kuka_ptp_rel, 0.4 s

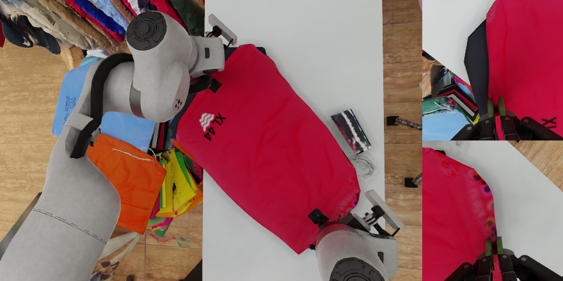R joints 12 3 7 -156 -2 159 68, 380 -175 274, 0 -1 -100, -72 -70 0, 9. L joints -11 54 -4 -68 3 122 26, 740 127 276, 0 0 -100, -64 -77 0, 9. Camera 549 -97 1055, 4 26 -96, 1 -97 -26

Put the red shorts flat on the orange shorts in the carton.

R: PTP_REL {A1 0.90, A2 -8.34, A3 0.68, A4 5.22, A5 2.60, A6 -13.41, A7 -0.77}
R: GRIP(0.2)
L: PTP_REL {A1 -1.04, A2 -8.90, A3 -0.54, A4 -5.14, A5 -0.12, A6 -3.77, A7 -1.61}
L: GRIP(0.3)
